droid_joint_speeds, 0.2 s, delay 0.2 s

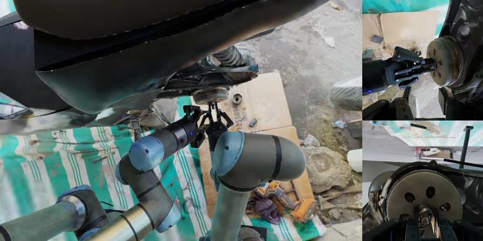R joints 90 -39 136 -282 -76 2, 528 -70 320, 96 25 7, -25 97 0, 21. L joints 40 -101 130 -164 -86 32, 448 -35 427, 50 -49 -71, 86 29 41, 44. Camera 270 24 1219, 20 2 -98, 11 -99 0

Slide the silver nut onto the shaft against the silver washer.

[0.00, 0.00, 0.00, 0.00, 0.00, 0.00, 0.47, 0.00, 0.00, 0.00, 0.00, 0.00, 0.00, 0.50]
